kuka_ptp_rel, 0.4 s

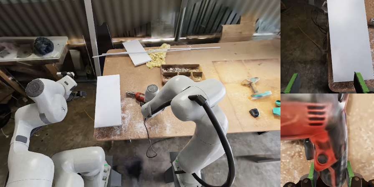R joints 24 15 4 -147 -2 167 45, 413 -78 26, 8 5 -100, -26 -96 -7, 49. L joints 5 -62 6 -160 0 126 10, 350 362 387, 47 -1 -88, -1 -100 0, 88. Camera -133 -13 1112, 55 -1 -84, -5 -100 -3

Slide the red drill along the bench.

R: PTP_REL {A1 -2.84, A2 5.86, A3 0.21, A4 10.41, A5 -0.08, A6 -4.22, A7 -2.66}
R: GRIP(8.6)
